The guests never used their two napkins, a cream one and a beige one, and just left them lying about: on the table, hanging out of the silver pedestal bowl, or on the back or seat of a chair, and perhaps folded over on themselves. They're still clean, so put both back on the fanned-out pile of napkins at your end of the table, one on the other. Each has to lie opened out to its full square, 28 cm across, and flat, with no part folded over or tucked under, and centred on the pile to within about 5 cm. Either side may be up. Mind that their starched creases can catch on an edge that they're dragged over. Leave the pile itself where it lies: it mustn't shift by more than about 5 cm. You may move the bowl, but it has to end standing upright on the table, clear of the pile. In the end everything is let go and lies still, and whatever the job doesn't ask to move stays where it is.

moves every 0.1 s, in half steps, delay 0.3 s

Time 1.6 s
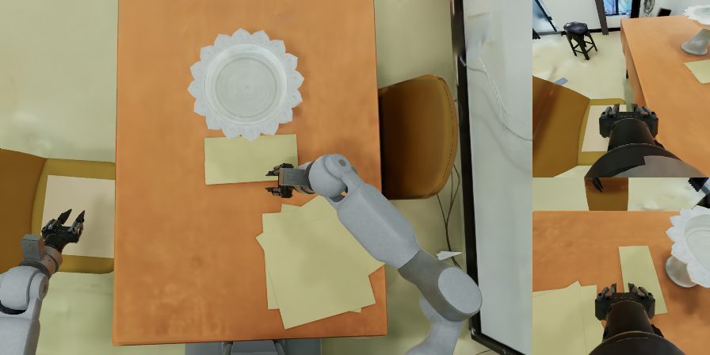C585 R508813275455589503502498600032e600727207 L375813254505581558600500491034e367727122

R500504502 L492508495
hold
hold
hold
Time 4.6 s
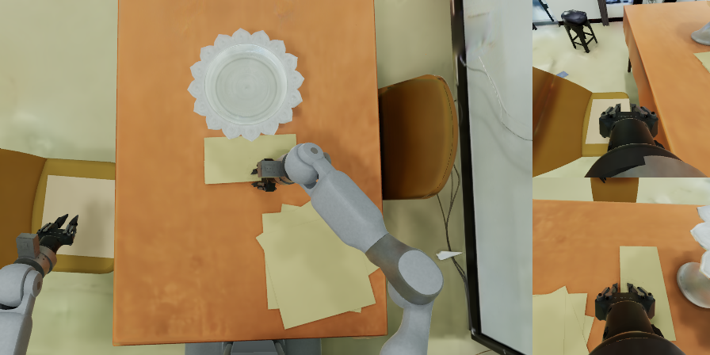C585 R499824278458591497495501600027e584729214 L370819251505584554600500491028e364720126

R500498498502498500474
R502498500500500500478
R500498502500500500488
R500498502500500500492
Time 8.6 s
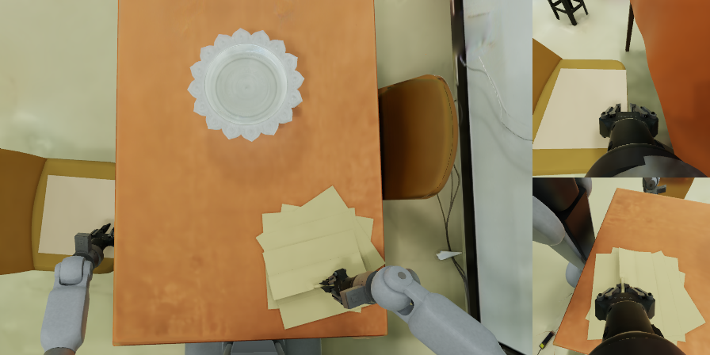C585 R550815199459591491476499597008e642708156 L379888244508588546600495492028e387758144

R516514467
R507508485500500502520
R501502492500500502520
R502502500502502500516
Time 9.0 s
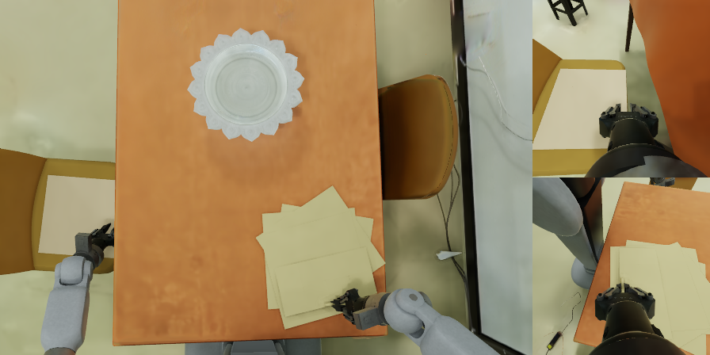C585 R557821186459591490478500598008e644703145 L379888244508588546600495492028e387758144

R502502500500500500505
hold
hold
hold
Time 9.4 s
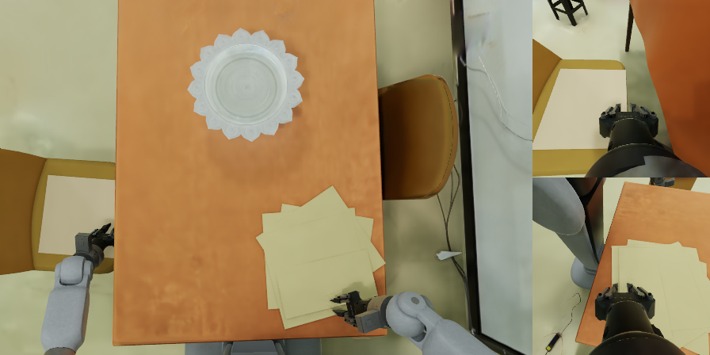C585 R558821185459591491478500598026e644702144 L379888244508588546600495492028e387758144

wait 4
R500504500502500498493
R500506500502502498493
R496504496500502500474
R498500496498500500478
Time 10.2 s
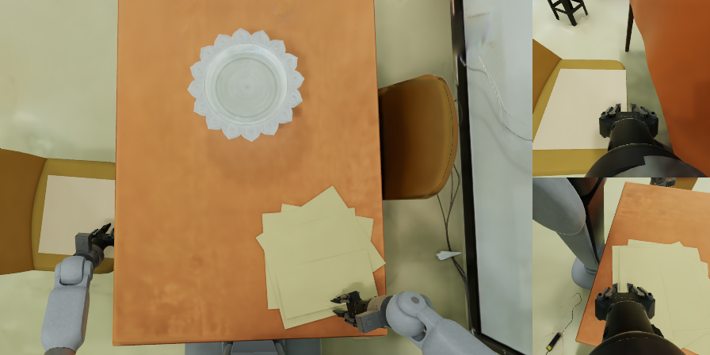C585 R558821185459591491478500598026e644702144 L379888244508588546600495492028e387758144

R498500498500500500488
hold
hold
hold
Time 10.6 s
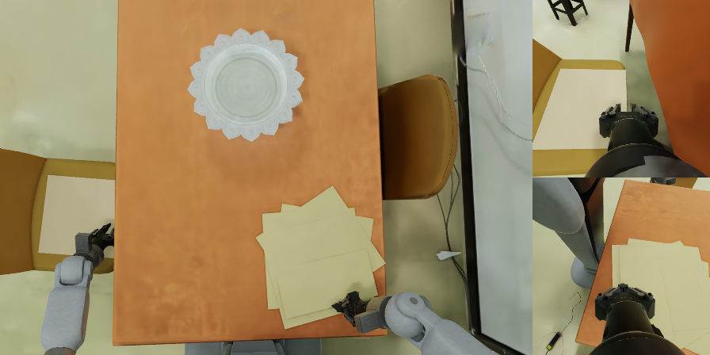C585 R558822185459591491478500598000e644702144 L379888244508588546600495492028e387758144

hold
hold
R500478502
R499456508
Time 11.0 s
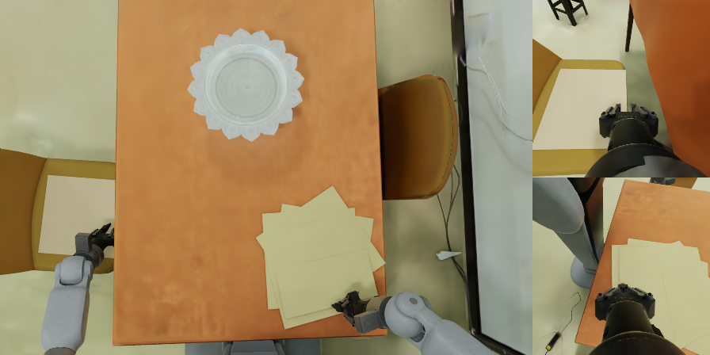C585 R558822185459591492478499598000e644702144 L379888244508588546600495492028e387758144

R497450514
R497456512
R498474506
R498490504
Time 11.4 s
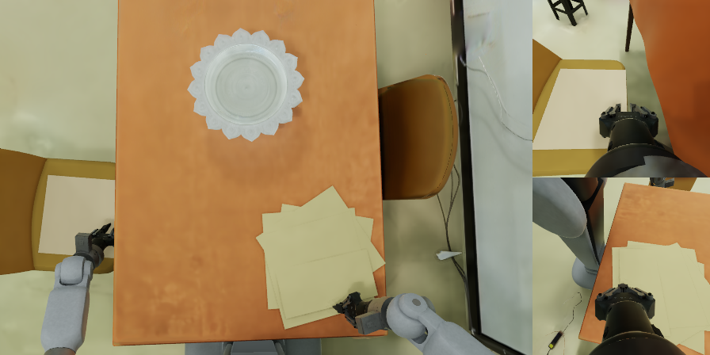C585 R558817186460591491479500598000e644701142 L379888244508588546600495492028e387758144

hold
hold
R500512500498500500514
R502524498498500500509
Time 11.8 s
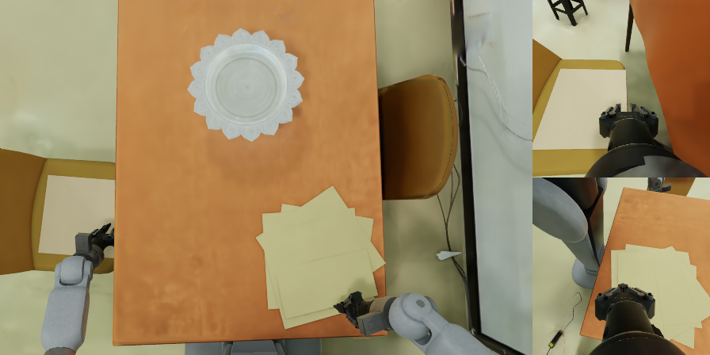C585 R558813187460591492478499598000e644700141 L379888244508588546600495492028e387758144

R502538494498500500515
R501546492500498500509
R501538492500498500511
R502526494498500500507
R500514498498500500482
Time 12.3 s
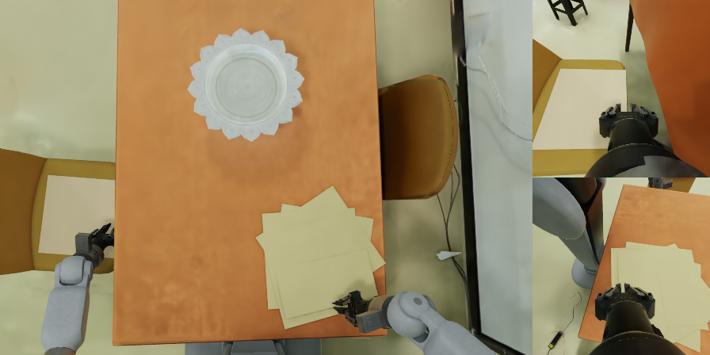C585 R558818186460591491479500598013e644701143 L379888244508588546600495492028e387758144

R500506500500500500479
R498502498500500500487
hold
hold
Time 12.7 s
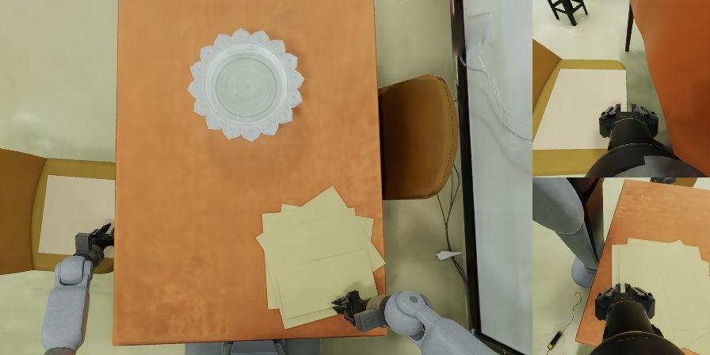C585 R558822185460591491478501598006e644703145 L379888244508588546600495492028e387758144

hold
hold
hold
hold
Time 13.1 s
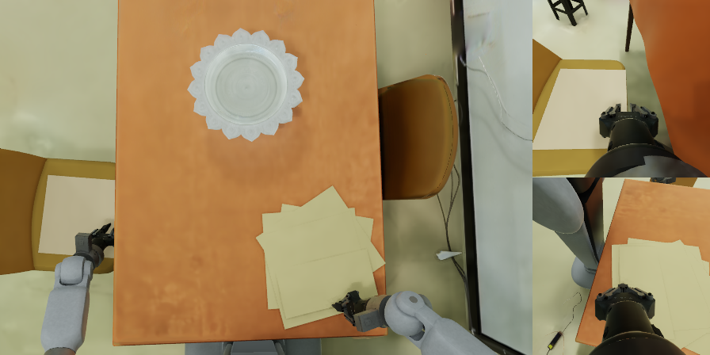C585 R558822185460591491479501598000e644703145 L379888244508588546600495492028e387758144

hold
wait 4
R500500500500500500527
R500500500500500500527
R500500500500500500522
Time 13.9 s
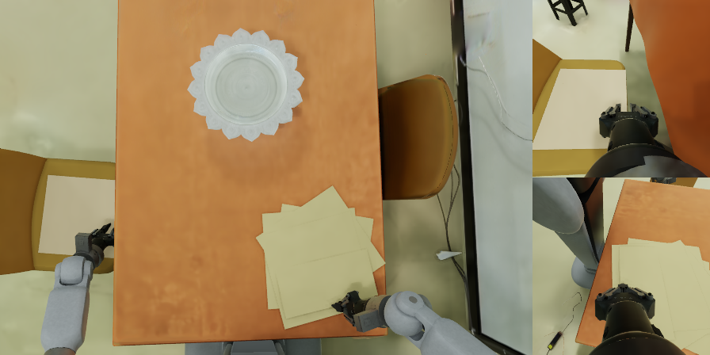C585 R558822185460591491478501598000e644703145 L379888244508588546600495492028e387758144

R500500500500500500507
hold
hold
hold
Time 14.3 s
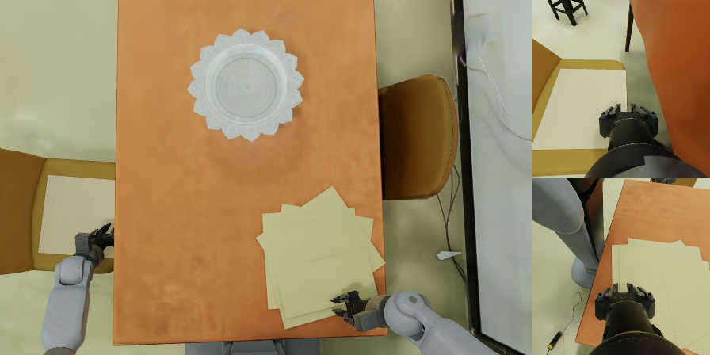C585 R558822185460591491478501598026e644703145 L379888244508588546600495492028e387758144

hold
R500504500
R500508500
R502510502
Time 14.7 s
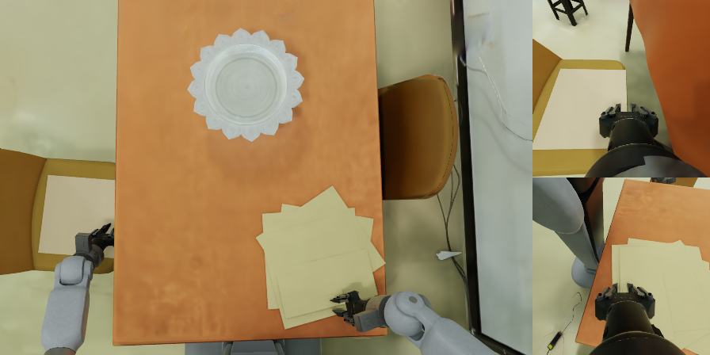C585 R558822185460591491478501598027e644703145 L379888244508588546600495492028e387758144

R504510502
R500500500
R500500500
hold
